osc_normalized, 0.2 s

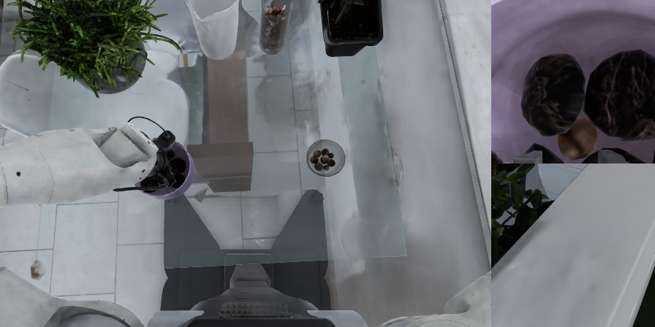R 563 -500 409, 72 41 -56, 50 -87 1, 79. L 337 240 56, 16 0 -99, -69 -71 -11, 25. Camera 157 12 855, 22 0 -97, 0 -100 0

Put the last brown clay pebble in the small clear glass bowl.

[0.000, 0.000, 0.000, 0.000, 0.000, 0.000, -1.00, 0.003, 0.002, -0.035, 0.000, 0.000, 0.000, 0.39]
